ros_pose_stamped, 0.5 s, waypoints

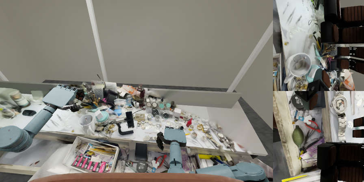R 388 -173 26, -25 11 -96, -72 64 26, 102, tips -76 -56 119, -105 -172 114, -80 -183 111, -14 -81 61, 5 -92 52. L 508 330 251, 25 3 -97, 96 11 25, 35, tips -72 78 104, -74 121 110, -52 134 110, -12 83 62, 8 92 53. Base. Camera 57 0 698, 78 1 -63, 1 -100 -1
right_pose: {position: {x: 0.3881, y: -0.1732, z: 0.0255}, orientation: {x: 0.411, y: -0.901, z: -0.103, w: 0.092}}
right_gripper: {position: 0.1015}
right_thumb: {thumb_x: -0.0755, thumb_y: -0.0563, thumb_z: 0.1189}
right_index: {index_x: -0.1055, index_y: -0.1724, index_z: 0.1137}
right_middle: {middle_x: -0.0803, middle_y: -0.1829, middle_z: 0.1106}
right_ring: {ring_x: -0.0141, ring_y: -0.0814, ring_z: 0.0615}
right_little: {little_x: 0.0054, little_y: -0.0917, little_z: 0.0522}
left_pose: {position: {x: 0.5082, y: 0.3304, z: 0.2510}, orientation: {x: 0.659, y: 0.741, z: 0.094, w: 0.085}}
left_gripper: {position: 0.0347}
left_thumb: {thumb_x: -0.0725, thumb_y: 0.0783, thumb_z: 0.1041}
left_index: {index_x: -0.0743, index_y: 0.1205, index_z: 0.1104}
left_middle: {middle_x: -0.0524, middle_y: 0.1342, middle_z: 0.1105}
left_ring: {ring_x: -0.0121, ring_y: 0.0827, ring_z: 0.0616}
left_little: {little_x: 0.0083, little_y: 0.0916, little_z: 0.0527}
base: {forward: 0.0000, left: 0.0000, turn_left: 0.000}

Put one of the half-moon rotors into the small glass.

right_pose: {position: {x: 0.3867, y: -0.1744, z: 0.0229}, orientation: {x: 0.429, y: -0.893, z: -0.117, w: 0.069}}
right_gripper: {position: 0.1011}
right_thumb: {thumb_x: -0.0760, thumb_y: -0.0565, thumb_z: 0.1189}
right_index: {index_x: -0.1059, index_y: -0.1732, index_z: 0.1134}
right_middle: {middle_x: -0.0803, middle_y: -0.1830, middle_z: 0.1106}
right_little: {little_x: 0.0054, little_y: -0.0918, little_z: 0.0527}
left_pose: {position: {x: 0.5084, y: 0.3305, z: 0.2513}, orientation: {x: 0.659, y: 0.742, z: 0.095, w: 0.085}}
left_gripper: {position: 0.0364}
left_thumb: {thumb_x: -0.0719, thumb_y: 0.0790, thumb_z: 0.1033}
left_index: {index_x: -0.0741, index_y: 0.1201, index_z: 0.1103}
left_middle: {middle_x: -0.0522, middle_y: 0.1336, middle_z: 0.1103}
left_ring: {ring_x: -0.0121, ring_y: 0.0829, ring_z: 0.0620}
